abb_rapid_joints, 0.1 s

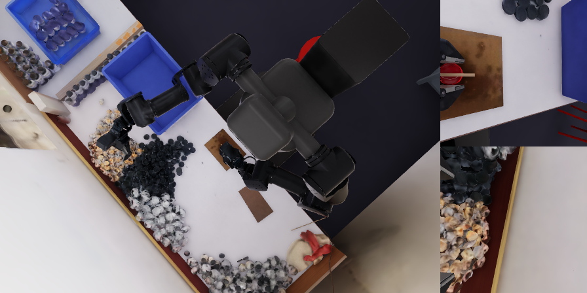R joints -9 -12 -11 -93 12 45 36, 560 -343 153, 77 19 -60, 26 -97 2, 107. L joints 2 33 -61 -114 -16 39 -37, 167 -33 23, -2 -61 -79, -100 3 0, 29. Camera 220 -10 1418, -3 -4 -100, -75 67 0
T_ROB_R: MoveAbsJ [-9.3,-11.6,-10.5,-93.2,12.0,44.8,35.5], vmax, fine, tool0;
T_ROB_R: g_MoveTo 106.6;
T_ROB_L: MoveAbsJ [2.0,32.6,-61.2,-114.0,-16.3,39.0,-36.8], vmax, fine, tool0;
T_ROB_L: g_MoveTo 28.5;

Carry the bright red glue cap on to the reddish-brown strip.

T_ROB_L: MoveAbsJ [2.0,32.6,-61.2,-114.1,-16.2,39.2,-36.9], vmax, fine, tool0;
T_ROB_L: g_MoveTo 21.6;
